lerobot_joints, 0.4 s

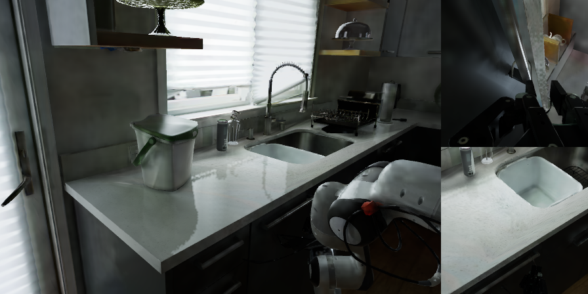R joints 5 82 -22 -89 -131 79 -31, 659 -328 -97, 62 -56 54, -77 -34 53, 24. Camera 52 612 470, 76 -58 -29, -60 -80 2
{"j1.pos": 4.6, "j2.pos": 82.5, "j3.pos": -22.0, "j4.pos": -88.8, "j5.pos": -131.0, "j6.pos": 78.5, "j7.pos": -30.6, "grip.pos": 27}

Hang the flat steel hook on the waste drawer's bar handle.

{"j1.pos": 4.6, "j2.pos": 82.5, "j3.pos": -22.0, "j4.pos": -88.6, "j5.pos": -131.0, "j6.pos": 78.5, "j7.pos": -30.7, "grip.pos": 42}
